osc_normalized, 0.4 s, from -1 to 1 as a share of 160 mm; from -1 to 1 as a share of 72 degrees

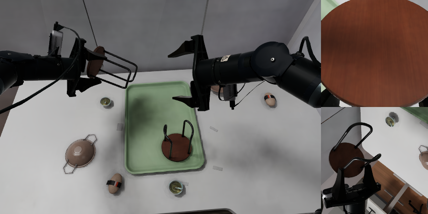R 344 -42 302, 45 68 -58, -76 -5 -65, 95. L 448 168 239, 45 -72 -53, 40 -37 84, 70. Camera -10 24 699, 56 -4 -83, -8 -100 0

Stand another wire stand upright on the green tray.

[0.074, 0.117, 0.014, 0.008, -0.043, -0.004, -0.93, -0.113, -0.366, 0.108, -0.211, 0.154, 0.076, 0.16]
